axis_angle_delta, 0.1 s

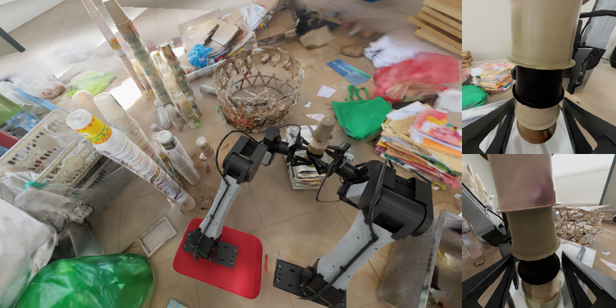R 444 -149 321, 51 86 0, 86 -51 -3, 72. L 449 -132 282, -10 -99 0, -99 10 5, 73. Camera 42 0 948, 44 26 -86, 29 -95 -14

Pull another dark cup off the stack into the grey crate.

right position: 0.4 0.4 0.4; rotation: -0.36 -0.82 0.44 1.1; gripper: 6.6
left position: 0.3 -0.6 0.7; rotation: -0.19 -0.98 -0.04 1.8; gripper: 6.7
